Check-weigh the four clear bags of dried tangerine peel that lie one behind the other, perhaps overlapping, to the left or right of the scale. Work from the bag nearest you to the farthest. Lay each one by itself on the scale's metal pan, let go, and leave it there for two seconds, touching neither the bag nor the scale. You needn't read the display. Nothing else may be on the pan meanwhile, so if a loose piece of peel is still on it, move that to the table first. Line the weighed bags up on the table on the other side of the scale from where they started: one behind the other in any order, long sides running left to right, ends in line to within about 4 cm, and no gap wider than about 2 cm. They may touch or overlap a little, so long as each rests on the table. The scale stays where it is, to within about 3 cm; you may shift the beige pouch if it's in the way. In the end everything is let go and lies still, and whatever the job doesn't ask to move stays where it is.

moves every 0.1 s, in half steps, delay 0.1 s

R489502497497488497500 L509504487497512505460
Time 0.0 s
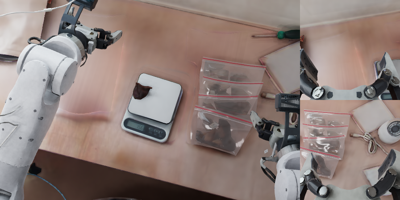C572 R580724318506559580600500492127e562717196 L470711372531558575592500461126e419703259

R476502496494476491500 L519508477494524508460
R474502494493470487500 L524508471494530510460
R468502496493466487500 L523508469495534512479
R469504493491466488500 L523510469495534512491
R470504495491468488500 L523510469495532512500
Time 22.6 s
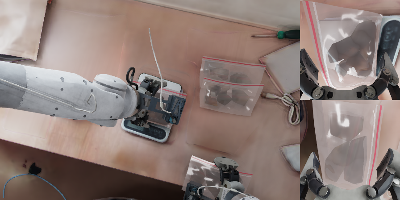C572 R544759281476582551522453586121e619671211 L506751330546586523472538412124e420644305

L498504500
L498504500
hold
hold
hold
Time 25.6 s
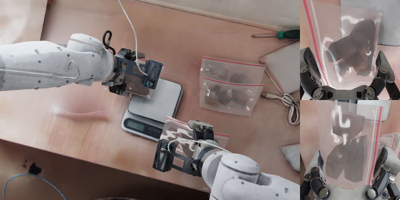C572 R525739304475584549522456587105e609676236 L489746352543588519473532409112e413641304

R461498551 L467498556498496500490
R461498551498500500490 L466500554
R463502551 L466500554498498500490
R462504553 L464500555
R463508551 L467498556498498500490
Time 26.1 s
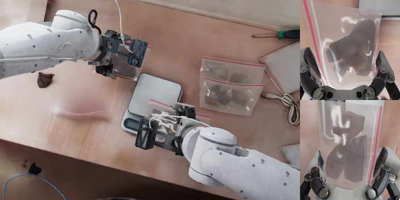C572 R515740317475584548522457588105e599680247 L480747365543589517474530408112e416643304

R463508551498500500490 L464500555498496500490
R463512549 L466504554499496502490
R466512546e453516526 L469508549
R479508530e469514514 L482504534
R486512518 L488508519
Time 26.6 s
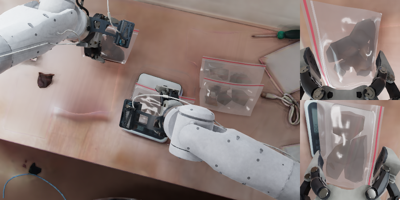C572 R507743327475585547522458588105e589683255 L472748376541590516476528407112e422648305

R487514516 L495514514498500500490
R489516513 L496520509
R492518508 L498520509
R495520505 L499518504
R496518501 L503514503
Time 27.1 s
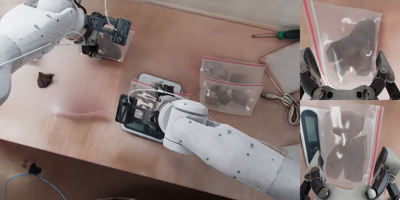C572 R504747330474584547523458588105e585684256 L471753378541590515476527407112e426653305

R496514501 L504512501
R498514500 L504512501
R498514500 L504512501
R500516498 L502512501
R498510499 L502506501
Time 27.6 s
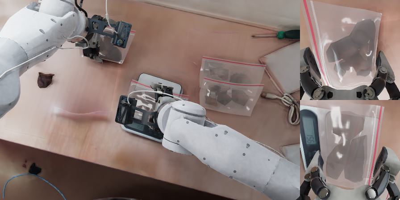C572 R504751331475584547522458588105e584685256 L471756378541590515476527407112e428656304

R500504498 L503500503
L505496503
L504498501
L504498501
L504496501
L504498501
L502498501
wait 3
R500494498498500500516 L500494500500500500515
